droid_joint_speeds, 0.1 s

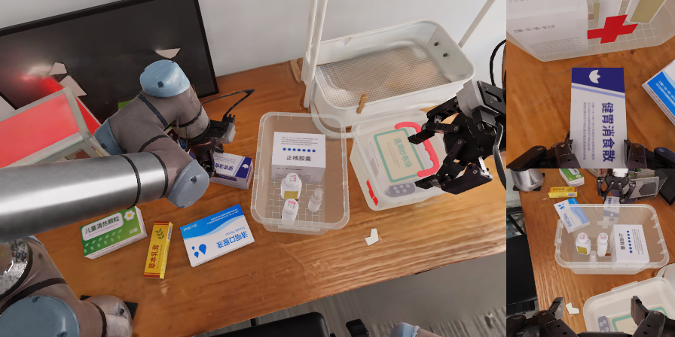R joints 76 -111 117 -88 -65 73, 354 -219 269, -2 43 -90, 100 4 0, 82. L joints 53 -82 127 -140 -99 -119, 418 184 54, -3 -17 -98, -99 13 1, 54. Camera 74 6 747, 44 11 -89, 13 -99 -5

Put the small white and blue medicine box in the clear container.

[0.49, 0.36, -0.21, -0.37, 0.23, 0.54, 0.04, 0.00, -0.32, -0.17, 0.45, 0.01, 0.00, 0.84]
